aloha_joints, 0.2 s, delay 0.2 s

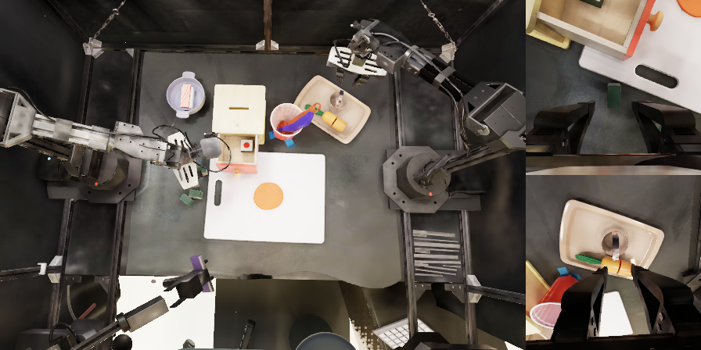R joints -49 -1 18 1 73 56, 248 -238 146, -1 1 -100, -25 -97 0, 29. L joints -4 -13 45 8 47 -29, 3 187 81, 7 -21 -97, -93 -36 1, 44. Camera -201 -18 1019, 20 1 -98, 3 -100 -1
[-0.073, -0.228, 0.781, 0.138, 0.821, -0.515, 0.76, -0.852, -0.022, 0.307, 0.022, 1.281, 0.980, 0.50]

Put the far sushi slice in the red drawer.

[-0.087, -0.202, 0.804, 0.147, 0.802, -0.509, 0.74, -0.852, -0.022, 0.306, 0.022, 1.281, 0.980, 0.51]
